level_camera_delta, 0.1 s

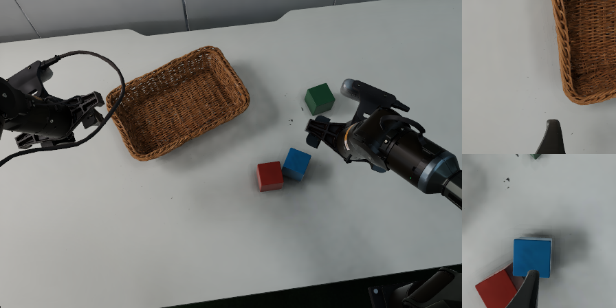R 210 739 316, 4 94 34, 92 10 -38, 92. L -266 707 338, 25 92 30, 88 -35 33, 59. Camera 926, 0 93 37, 100 0 0

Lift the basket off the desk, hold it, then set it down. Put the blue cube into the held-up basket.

R471531510497502496499 L501534529493495495499
